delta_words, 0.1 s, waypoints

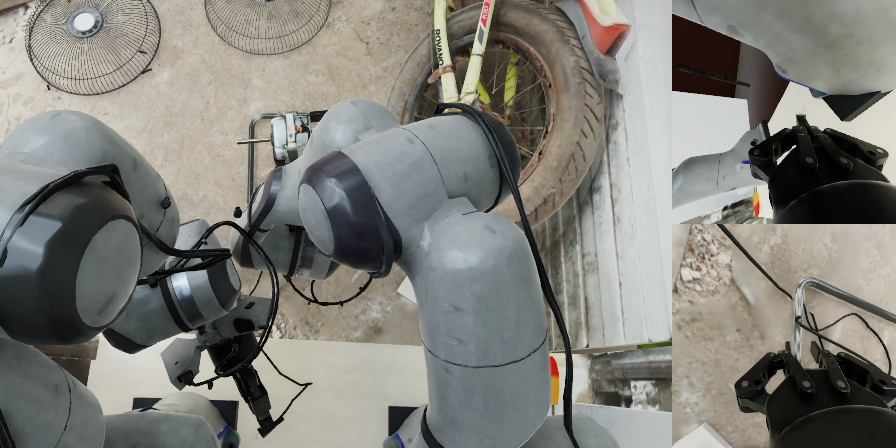R -79 1127 290, -18 98 -1, -37 -6 93, 40. L -112 929 -68, 34 45 -83, -39 87 31, 3. Camera 1141, 0 96 27, 100 0 0

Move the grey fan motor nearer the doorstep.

R right 20 up 30 tipnear 1 open 41 L left 2 up 2 tipaway 1 close 3
